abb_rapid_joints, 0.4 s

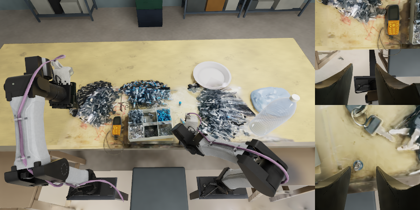R joints 46 83 33 -15 31 46, 235 -161 24, 63 -9 -77, -13 -99 1, 39. L joints 10 86 111 -88 5 11, 277 350 316, 46 -1 -89, -3 -100 0, 35. Camera -86 -16 895, 53 1 -85, -1 -100 -2
T_ROB_R: MoveAbsJ [45.8,82.5,33.4,-15.1,31.0,46.0], vmax, fine, tool0;
T_ROB_R: g_MoveTo 39.3;
T_ROB_L: MoveAbsJ [10.3,86.2,110.9,-87.7,5.4,10.5], vmax, fine, tool0;
T_ROB_L: g_MoveTo 34.8;

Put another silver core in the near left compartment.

T_ROB_R: MoveAbsJ [45.9,84.0,35.3,-14.7,30.8,46.2], vmax, fine, tool0;
T_ROB_R: g_MoveTo 39.7;
T_ROB_L: g_MoveTo 35.3;
